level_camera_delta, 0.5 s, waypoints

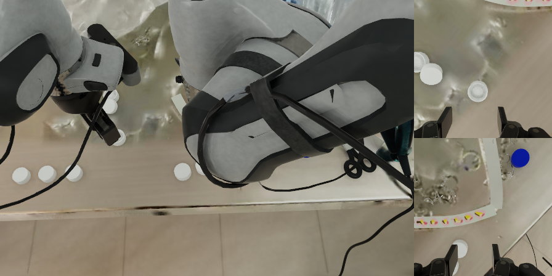R -28 613 307, 0 100 0, 65 0 -76, 45. L -256 642 371, -1 100 2, 63 2 -77, 58. Camera 700, -9 88 47, 99 10 0

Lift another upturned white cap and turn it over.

R500500500500500500501 L518529509498496500501
